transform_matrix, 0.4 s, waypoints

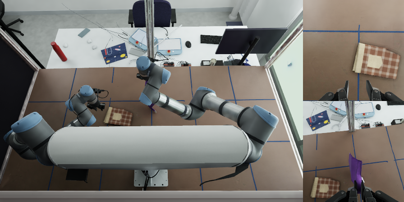R 530 16 480, 29 -4 -96, -15 -99 0, 12. L 424 416 218, 0 0 -100, -1 -100 0, 44. Camera -163 -26 1544, 44 1 -90, -1 -100 -2
right matrix: 0.947 -0.147 0.287 0.530 -0.142 -0.989 -0.038 0.016 0.290 -0.005 -0.957 0.480; gripper: 0.012
left matrix: 1.000 -0.010 -0.001 0.424 -0.010 -1.000 -0.004 0.416 -0.001 0.004 -1.000 0.218; gripper: 0.044

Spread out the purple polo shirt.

right matrix: 0.946 -0.147 0.287 0.525 -0.142 -0.989 -0.038 -0.018 0.290 -0.005 -0.957 0.455; gripper: 0.000
left matrix: 1.000 -0.010 -0.001 0.424 -0.010 -1.000 -0.003 0.416 -0.001 0.003 -1.000 0.218
